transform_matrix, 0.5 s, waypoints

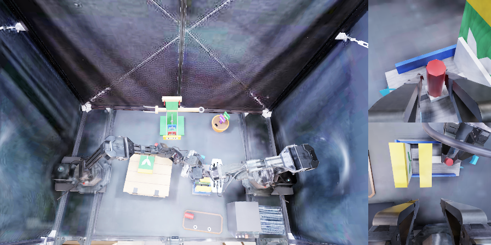R -31 -189 160, 7 -6 -100, 100 -5 8, 33. L 26 -141 51, -32 -83 -45, -94 35 1, 20. Camera -228 18 1229, 42 -4 -91, 1 -100 5
right matrix: 0.058 0.996 0.074 -0.031 0.997 -0.054 -0.055 -0.189 -0.051 0.077 -0.996 0.160; gripper: 0.033
left matrix: -0.151 -0.936 -0.319 0.026 -0.423 0.352 -0.835 -0.141 0.894 0.009 -0.449 0.051; gripper: 0.020

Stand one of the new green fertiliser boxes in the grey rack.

right matrix: 0.057 0.996 0.069 -0.035 0.997 -0.053 -0.057 -0.202 -0.053 0.072 -0.996 0.171; gripper: 0.034
left matrix: -0.165 -0.931 -0.326 0.004 -0.412 0.365 -0.835 -0.130 0.896 -0.003 -0.444 0.064; gripper: 0.034
